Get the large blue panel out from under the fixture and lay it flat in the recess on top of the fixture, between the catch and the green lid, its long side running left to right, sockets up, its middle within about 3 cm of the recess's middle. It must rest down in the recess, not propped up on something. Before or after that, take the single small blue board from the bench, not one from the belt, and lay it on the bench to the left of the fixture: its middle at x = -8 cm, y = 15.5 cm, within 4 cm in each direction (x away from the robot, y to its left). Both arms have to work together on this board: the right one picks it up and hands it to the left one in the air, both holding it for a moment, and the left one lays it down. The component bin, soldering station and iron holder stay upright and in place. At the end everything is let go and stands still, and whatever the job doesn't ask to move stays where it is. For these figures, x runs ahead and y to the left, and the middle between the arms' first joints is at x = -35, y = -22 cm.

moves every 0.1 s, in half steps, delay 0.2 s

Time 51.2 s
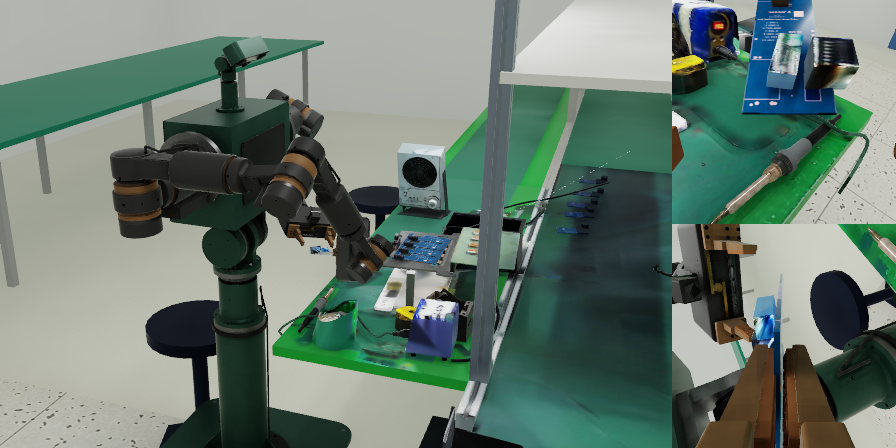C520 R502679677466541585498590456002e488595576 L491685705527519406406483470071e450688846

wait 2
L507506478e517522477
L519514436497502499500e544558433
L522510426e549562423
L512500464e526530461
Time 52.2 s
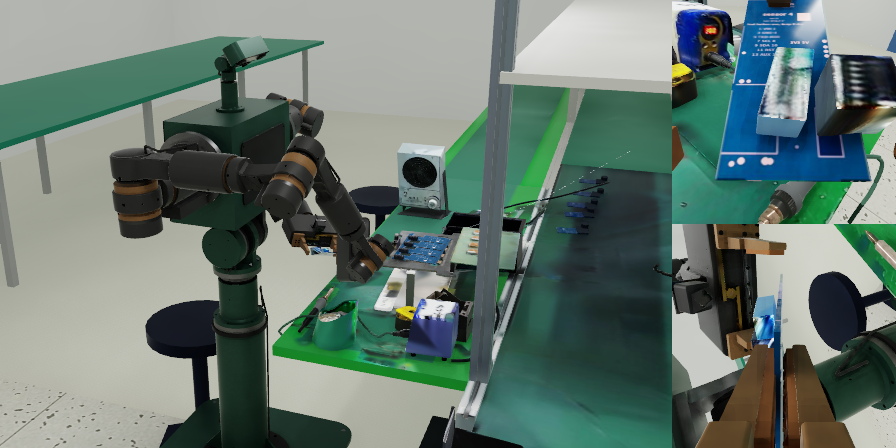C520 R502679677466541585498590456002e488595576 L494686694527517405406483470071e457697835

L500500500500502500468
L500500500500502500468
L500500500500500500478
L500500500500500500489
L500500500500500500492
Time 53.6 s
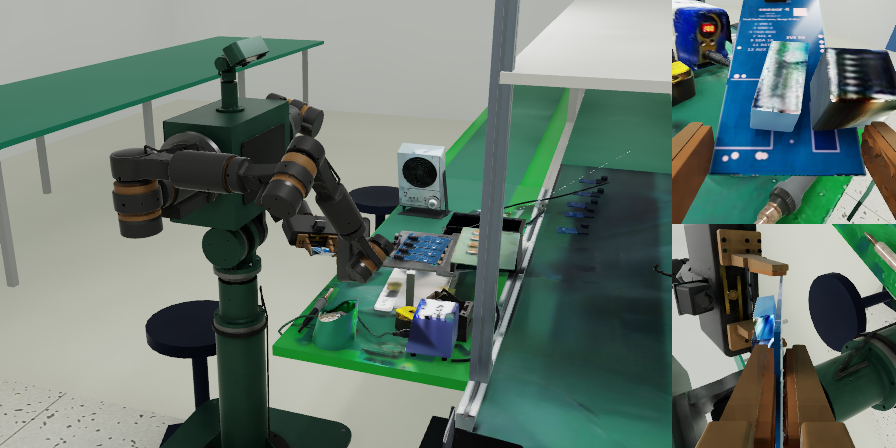C520 R503679677466541585498590456007e488595576 L494687694526518405406483471049e458697835

hold
hold
hold
R500500500500500500514
R500498500500500500514
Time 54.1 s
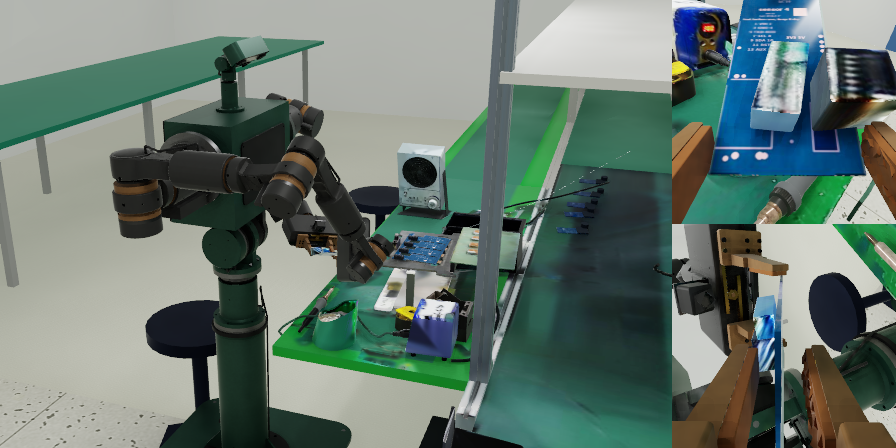C520 R503679677466541585498590456014e488595576 L494687694526518405406483471049e458697835

R505494490500500500518
R509490478500500500512
R510488475
R510490480
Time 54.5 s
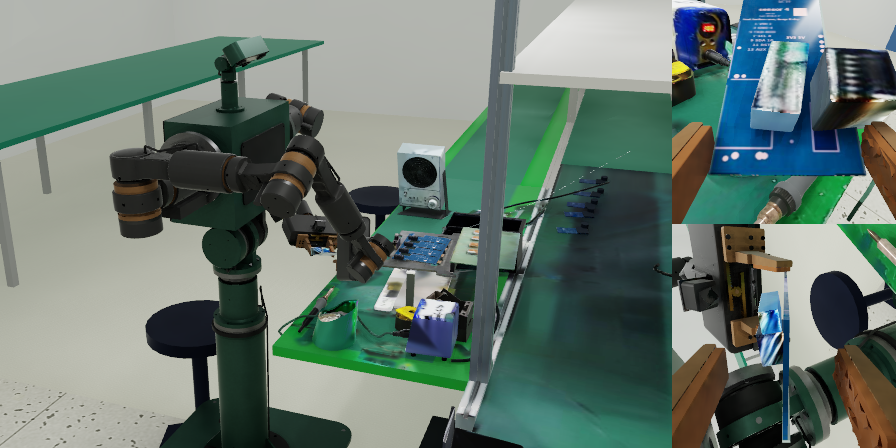C520 R503677675466540585497590456040e487594575 L494687694526518405406483471049e458697835

R513480470500500500515
R517470458500500500515
R520460455500500500523
R520452455500500500517
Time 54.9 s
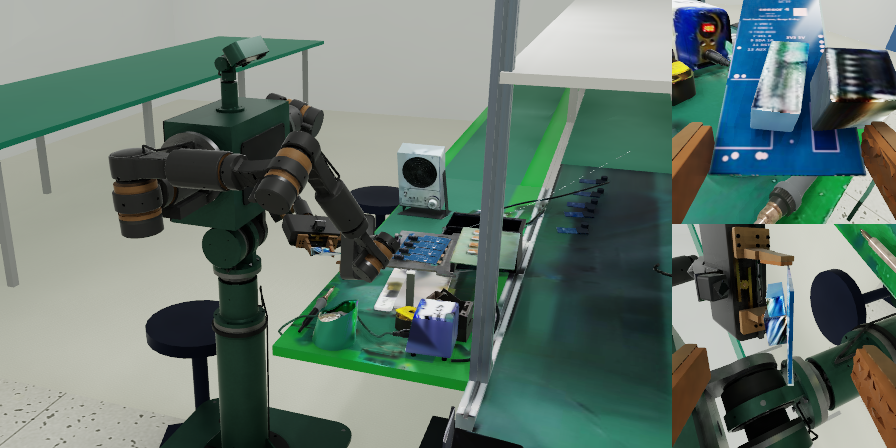C520 R506673668466540585497590456055e485591572 L494687694526518405406483471049e458697835

R512472474499500498508
R504496494
hold
hold
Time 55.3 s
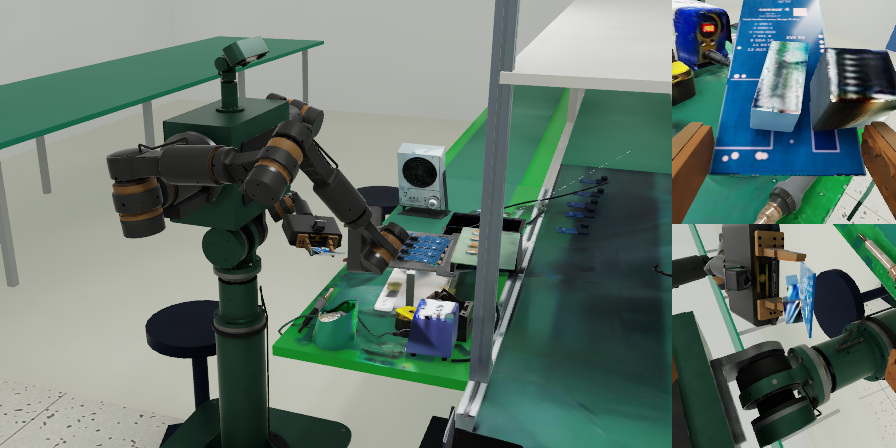C520 R509666662466541585498590456071e482587570 L494687694526518405406483471049e458697835

hold
L506504506503498501490e499498503
L523518523505494502490e490490514
L545532548510490505490e477478530
L561546574517486507490e466468540
L568552595520484508490e458456549
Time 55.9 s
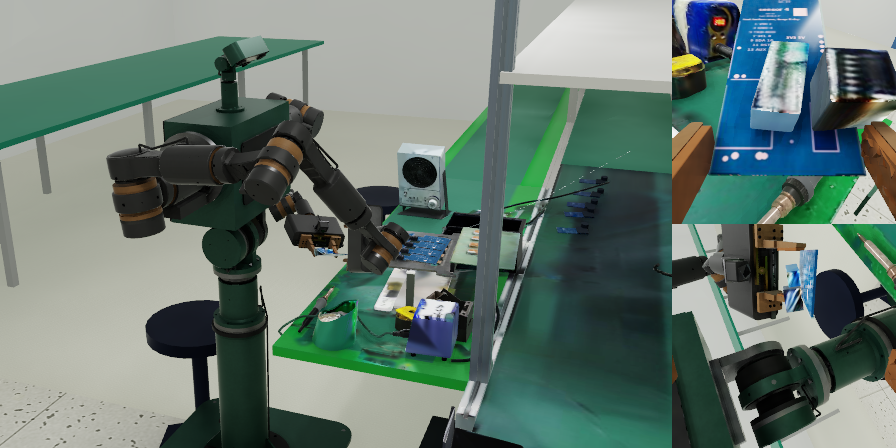C520 R509666662466541585498590456071e482587570 L499691699529523407408482466048e455694839

L569556615524482508490e455446557
L567552633525482506490e452434562
L558546643525484506490e452424562
L548536646525486506490e456420561
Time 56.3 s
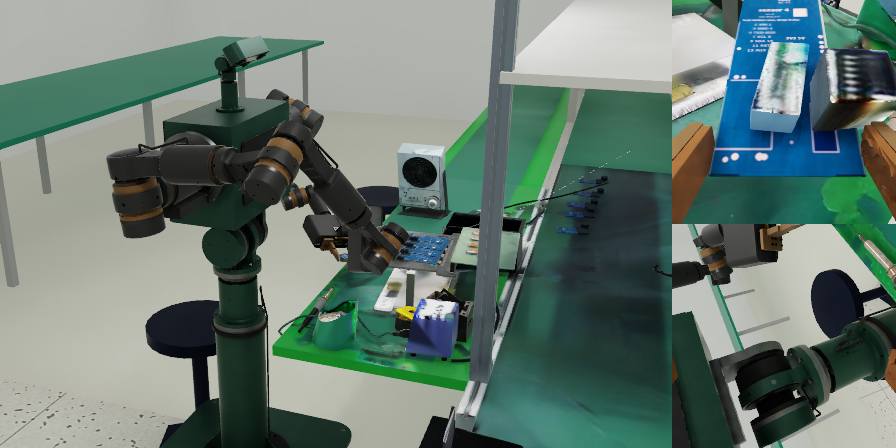C520 R509666662466541585498590456071e482587570 L514702724539540417414485452048e446683850

L541524645525490504490e463416556
L532512635524492502490e467416550
L524500619522494501490e474420541
L517494600519498500490e481428535
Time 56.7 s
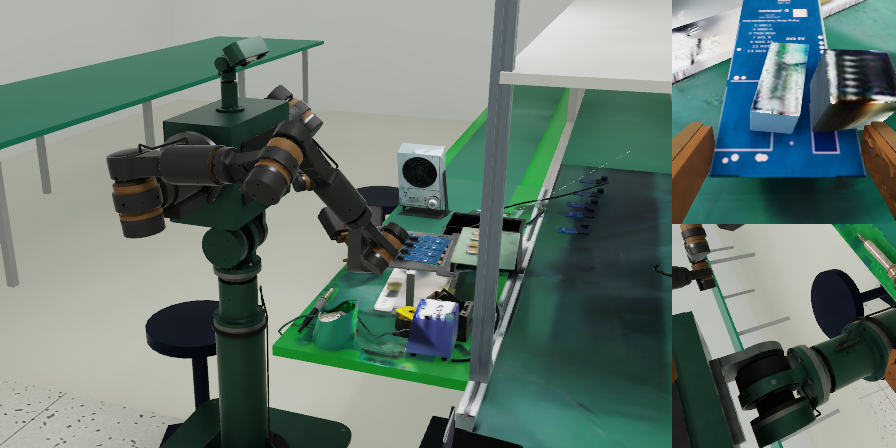C520 R509666662466541585498590456071e482587570 L524707755545555429418493443048e438667861

L513488578516500498490e486440526
L509488554510500498490e492454518
L505492530506500498490e495472510
L500498511e499490504
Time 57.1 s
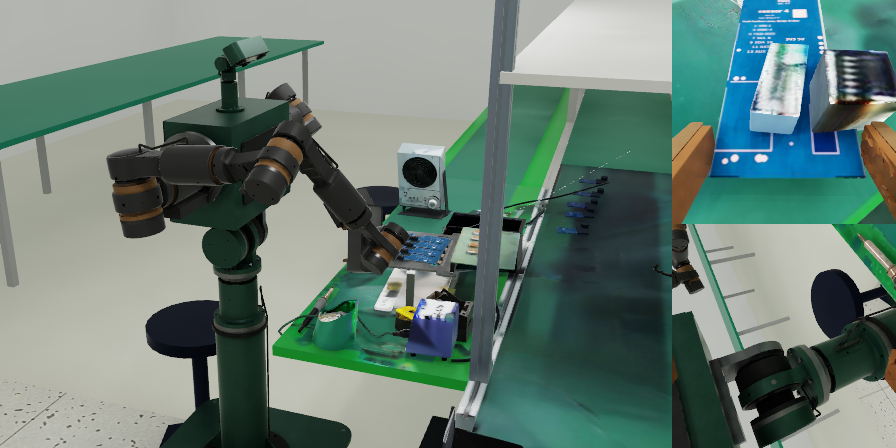C520 R509666662466541585498590456071e482587570 L527706772545562436419500442048e435654867

hold
hold
hold
hold
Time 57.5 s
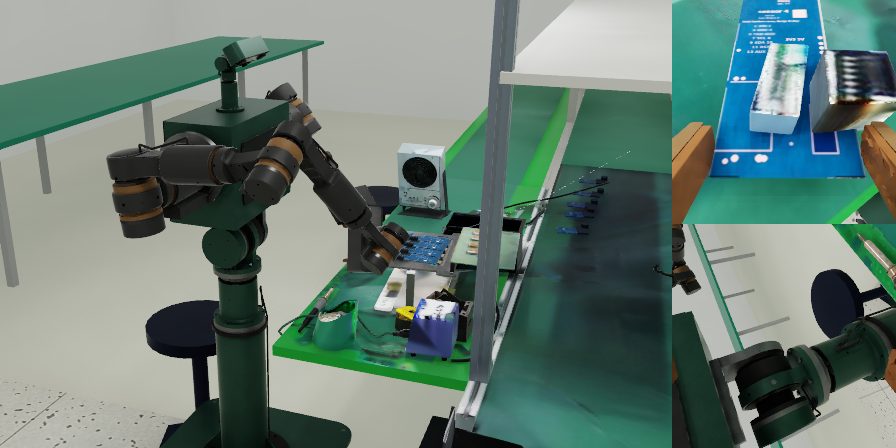C520 R509666662466541585498590456071e482587570 L527705774546563437419501442048e434652868

L500520500e504504499
L500558500e504518492
L500564500e501522491
L500530500e502512495
L500506500
hold
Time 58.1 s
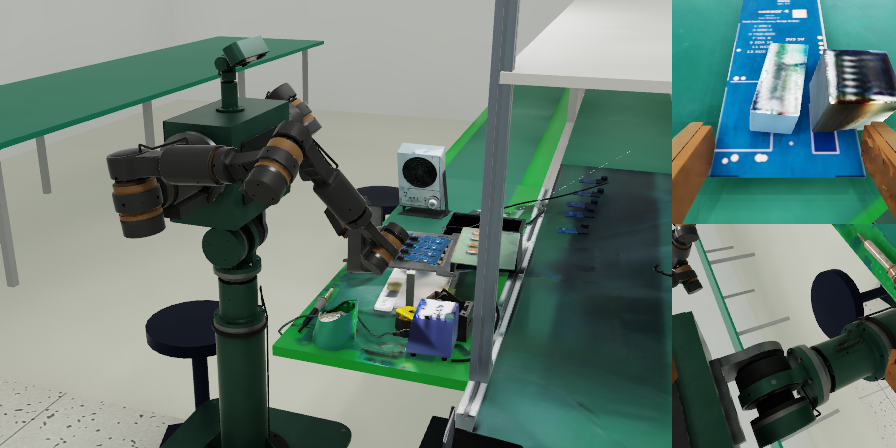C520 R509666662466541585498590456071e482587570 L527715774546563438419502442048e435654868

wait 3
L500504500
L500506500
L500500500
L500500500
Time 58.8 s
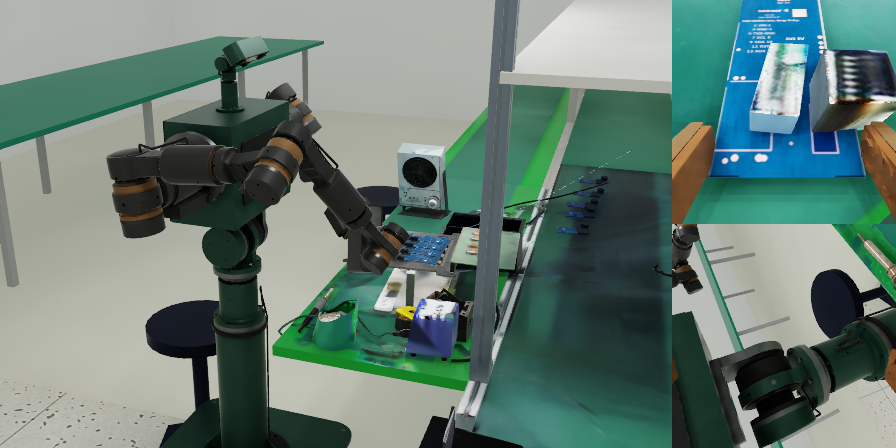C520 R509666662466541585498590456071e482587570 L527715774546563437419502442048e435654867

hold
hold
L500500500500500500516
L500498500500500500516
L500498500500500500510
